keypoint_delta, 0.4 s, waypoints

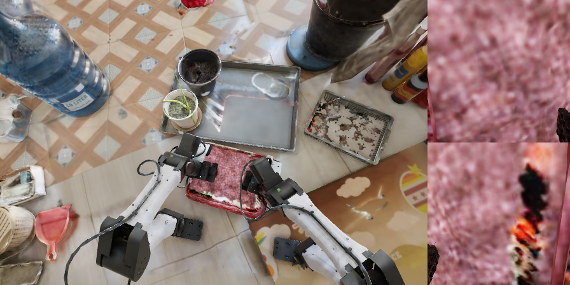R 91 831 134, -16 95 27, 92 24 -30, 91. L -105 836 189, 29 95 11, 92 -25 -29, 92. Camera 891, -8 94 34, 100 9 0

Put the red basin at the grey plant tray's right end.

R484460512484480510472499522 L511460504515483502532497510
